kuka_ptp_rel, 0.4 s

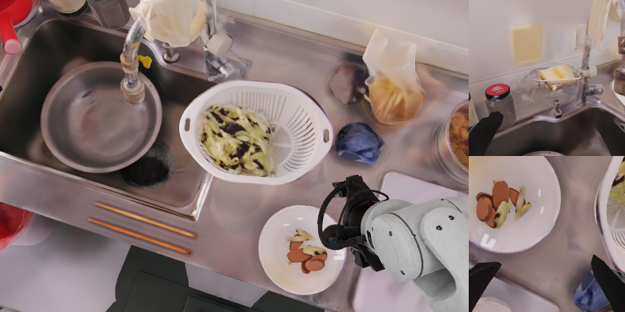R joints -142 19 142 -130 13 19 66, 330 -174 199, 17 17 -97, 80 54 24, 82. L joints 108 -47 -148 -86 -25 23 -81, 365 499 281, 83 -49 -26, -51 -86 -1, 82. Camera 173 -25 937, 27 9 -96, 31 -95 0

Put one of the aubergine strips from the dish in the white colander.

R: PTP_REL {A1 -1.93, A2 15.12, A3 -4.69, A4 -0.34, A5 -0.69, A6 -5.57, A7 -2.68}
